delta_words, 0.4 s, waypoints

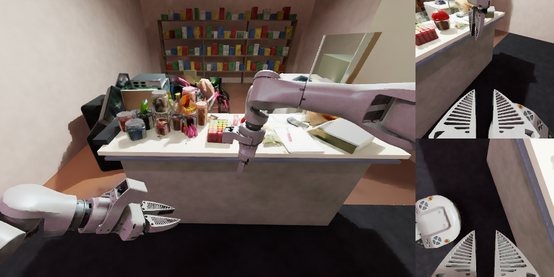R 132 504 515, -7 99 12, 35 -8 93, 40. L -112 489 306, 62 67 40, 54 0 -84, 36. Base. Camera 627, 0 55 84, 100 0 0

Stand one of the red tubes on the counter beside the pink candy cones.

R right 1 tipaway 0 close 1 L right 1 up 1 tipaway 0 B512498500
